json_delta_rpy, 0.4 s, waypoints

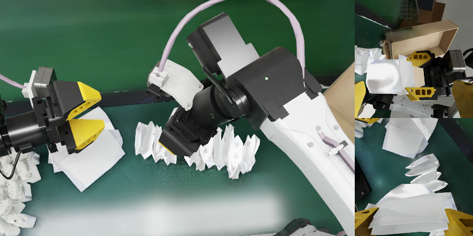R 228 -6 218, 2 52 -85, 80 -52 -30, 57. L 258 128 234, 27 -94 -19, 21 -14 97, 85. Camera 59 9 804, 30 -3 -95, -9 -100 0

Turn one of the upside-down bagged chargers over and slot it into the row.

{"right": {"position": {"x": 3.1, "y": -6.4, "z": -15.5}, "rotation": {"roll": -17.8, "pitch": -6.6, "yaw": 20.2}, "grip": 0.54}, "left": {"position": {"x": -0.2, "y": -0.1, "z": 0.1}, "rotation": {"roll": 0.0, "pitch": -0.1, "yaw": -0.1}, "grip": 0.91}}
